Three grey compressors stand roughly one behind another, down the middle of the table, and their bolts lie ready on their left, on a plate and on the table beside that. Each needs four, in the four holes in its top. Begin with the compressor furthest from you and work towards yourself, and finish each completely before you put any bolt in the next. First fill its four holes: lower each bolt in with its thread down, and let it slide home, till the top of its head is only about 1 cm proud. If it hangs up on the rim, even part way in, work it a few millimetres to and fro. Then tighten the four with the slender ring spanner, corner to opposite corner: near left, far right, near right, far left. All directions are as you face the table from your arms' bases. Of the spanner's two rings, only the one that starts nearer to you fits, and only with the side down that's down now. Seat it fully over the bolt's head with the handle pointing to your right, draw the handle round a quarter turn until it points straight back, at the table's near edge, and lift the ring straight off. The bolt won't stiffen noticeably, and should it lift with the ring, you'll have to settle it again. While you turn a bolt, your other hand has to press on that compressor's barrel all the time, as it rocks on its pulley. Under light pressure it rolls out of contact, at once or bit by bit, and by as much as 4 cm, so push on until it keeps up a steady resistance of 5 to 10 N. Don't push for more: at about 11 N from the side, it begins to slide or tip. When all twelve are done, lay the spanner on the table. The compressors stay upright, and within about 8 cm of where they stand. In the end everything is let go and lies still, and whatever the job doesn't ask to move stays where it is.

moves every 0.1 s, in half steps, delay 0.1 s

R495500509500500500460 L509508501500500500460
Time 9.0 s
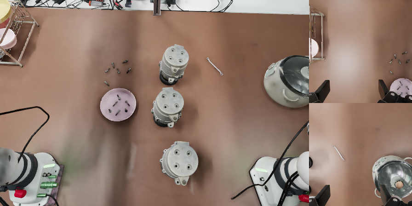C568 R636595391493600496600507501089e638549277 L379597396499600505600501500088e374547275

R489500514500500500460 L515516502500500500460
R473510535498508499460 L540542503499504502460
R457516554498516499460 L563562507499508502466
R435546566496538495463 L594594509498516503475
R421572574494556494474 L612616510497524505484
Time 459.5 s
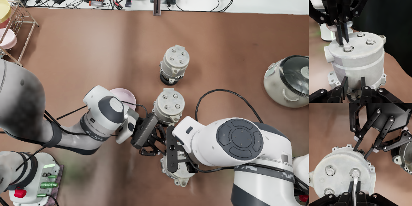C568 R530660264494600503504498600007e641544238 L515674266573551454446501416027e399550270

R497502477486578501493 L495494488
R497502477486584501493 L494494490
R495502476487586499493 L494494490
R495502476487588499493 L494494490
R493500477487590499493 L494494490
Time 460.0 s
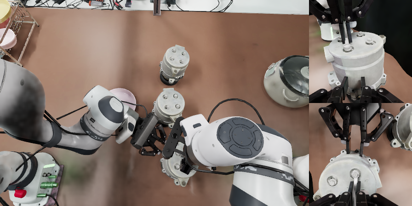C568 R529660261493600499547504588007e640544236 L515674266573551454446501416027e399550270

R492500479484590500493 L494494490
R491500481484590500493 L494494490
R490500482486588501493 L495494488
R490500485487588499493 L495494488
R489500487487584499493 L494494490
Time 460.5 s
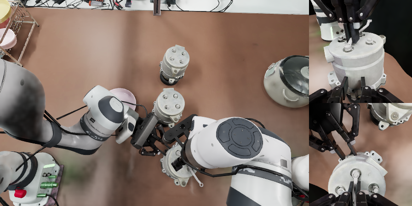C568 R527660259490599496585510552007e639544234 L515674266573551454446501416027e399550270

R490500489487580499493 L494494490
R492500490488570500493 L494494490
R493500491488560500493 L494494490
R497500494491548499493 L494494490
R497500494491540499493 L494494490
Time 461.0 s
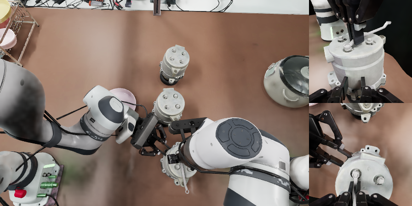C568 R525660258488599495598513513007e638545232 L515674266573551454446501416027e399550270

R500500493494530499493 L494494490
R501502494494522499493 L494494490
R501502494496516500493 L494494490
R503502495496512500493 L494494490
R503502495497510498493 L494494490
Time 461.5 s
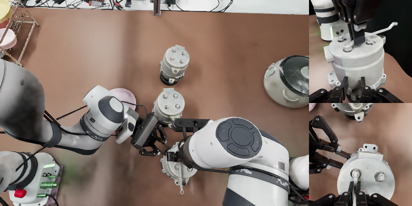C568 R524660258487599495599513501007e638545232 L515674266573551454446501416027e399550270

R504502493497510498493 L494494490
R504502493497510498493 L494494490
R504502493497508498493 L494494490
R504502493497508498493 L494494490
R504502493497508498493 L494494490
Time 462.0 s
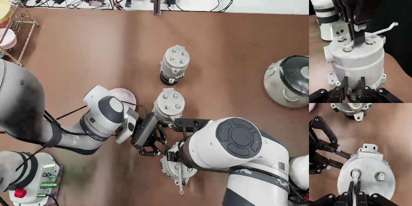C568 R524659258487599495599513500007e638545232 L515674266573551454446501416027e398550270

R504502493497508498493 L494494490
R504498493497508498493 L494494490
R506494494497508498493 L494494490
R506488494497508498493 L494494490
R506482494497508498493 L494494490
R509476493497508498493 L488494493
R509472493497508498493 L483494497
R513466498497508498493 L467494513
R517464503495508497493 L449494531
R534462525495508497493 L427492569
R550460541495506497493 L405496602
R577464571496502495493 L403498610
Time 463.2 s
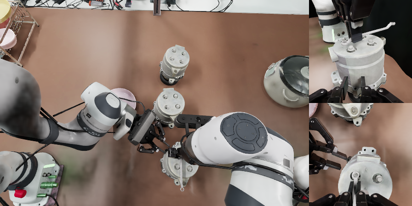C568 R526657261486599496599514497007e640545230 L513671270574549453446501416027e397549269

R600470594 L410498602
R619480609500500493493 L427502573
R627486616501498494493 L441504549500504504500
R629492616502498492493 L453506528500504504500
R626496613502498492493 L459506518500504504500
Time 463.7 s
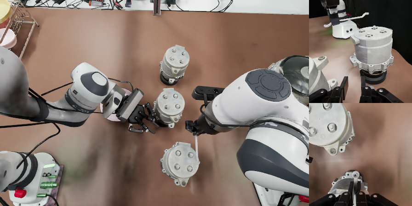C568 R541654283489599497599511497007e645546228 L503670287574549454447501415027e393548270

R624502612501496491493 L465506512500504504500
R621506610501496491493 L467506509497504505500
R617514608501496491493 L468506507497504505500
R614522609500496493493 L470506508
R606540609500496493493 L471506506
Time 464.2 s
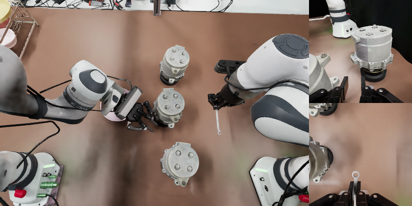C568 R564656308493600501600507498007e645546227 L502670288574549454446501416027e392548270

R597558611500498493493 L471506506
R579594595500498493493 L471508506
R564622580500498493493 L471508506
R537650547499496495493 L471508506
R518668525497496494493 L472508504
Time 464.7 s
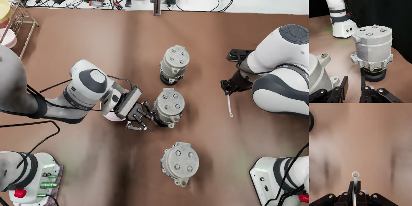C568 R581669328497600504600503500007e638544238 L502670289574549453446501416027e392548270

R503658506496498495493 L472508504
R497640501 L475506504
R494606499498502496493 L477506503
R493576500 L479506499
R493550500 L479506499
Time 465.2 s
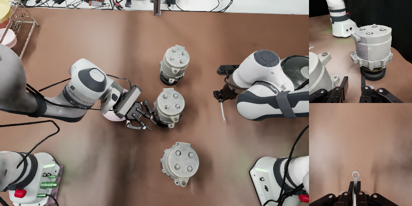C568 R584696330500600503600500504007e627545261 L501670289573549453446501416027e392548270

R491534504500506500493 L479506499
R492524505500506500493 L479506499
R492520505500506500493 L479506499
R492520505500508500493 L481506501
R494520506500508500493 L484504500
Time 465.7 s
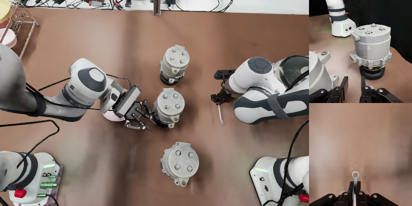C568 R584703329500600503600500504007e624547268 L500670289573549452445500416027e392548270

R494520506499508497493 L489502498
R496522507499506497493 L495500497
R496520507499506497493 L495500497
R498518508500508500493 L497500498
R498516508500508500493 L497500498
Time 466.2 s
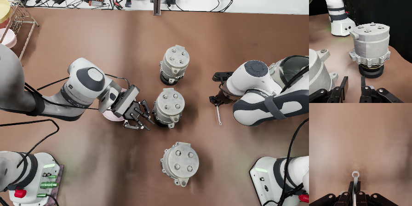C568 R583706329500600503600500505007e622548272 L499670289572550452445499416027e391548270

R498516508500508500493
R498512508499508497493
R498510508499508497493
R497508510499506497493
R496506507500506500493
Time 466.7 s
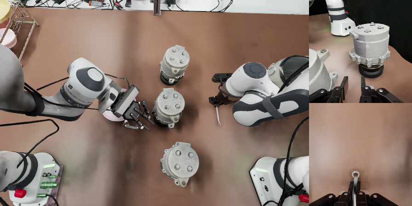C568 R583709329500600503600500504007e621549275 L499670289572550452445499416027e391548270

R496504507500506500493
R497502505500506500493
R497500505499506497493
R497498505499506497493
R497498505499506497493
R497498505499506497493
R497498505499506497493
R498498503499506497493
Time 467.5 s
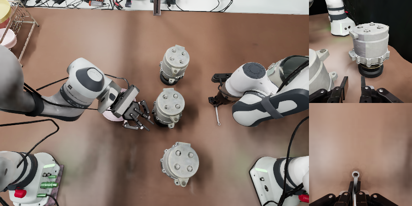C568 R583710329499600503600500504007e621550276 L498670289572550452445499417027e391548269

R498500503499506497493
hold
hold
hold
hold
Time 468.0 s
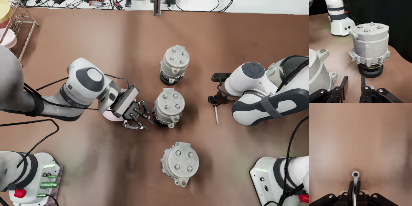C568 R582710330500600504600500502007e620550276 L498670289572550452445499417027e391548269

R503498499498502499520
R504498498498502499520
R503498499498502499519
R504498498498500499509
hold
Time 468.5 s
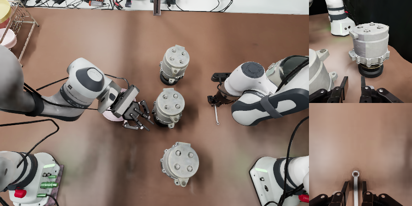C568 R583710330500600503600500501027e620550276 L498670289572550452445499417027e391548269

hold
hold
hold
hold
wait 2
R500490500
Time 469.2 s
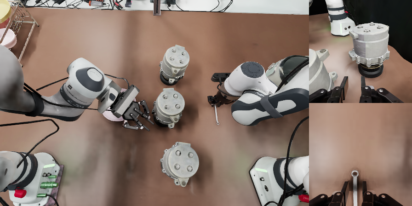C568 R583710330501600503600499501028e620550276 L498670289572550452445499417027e391548269

R500482500
R498456499
R498434499
R499392497502498501540
R504358498502498501540
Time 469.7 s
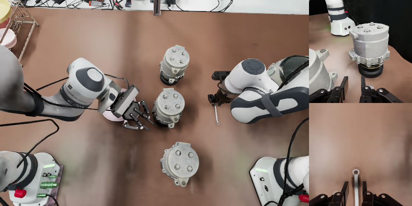C568 R582706330501600501600499500029e622548272 L498670289572550452445499417027e391548269

R506354497503498502540
R506360497503496502540
R507392492503496502538
R505422491503496502529
R502452492502496501519
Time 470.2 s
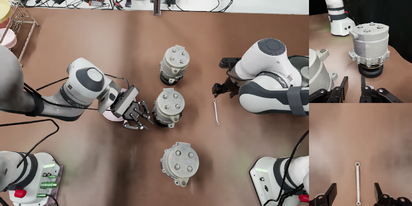C568 R583683331501600502600499500074e631543252 L498670289572550452445499417027e391548269

R501472491502498501510
R500484493
R499490495
R499494495
R499494495
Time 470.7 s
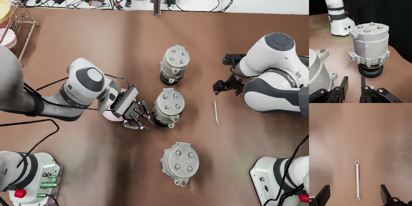C568 R583678331501600503600499500089e634543246 L498670289572550452445499417027e391548269

R499496495
R499496495
R498496496
R498496496
R498496496
R498496496
R498496496
R498498496
R500498496
R502500497
R502502497
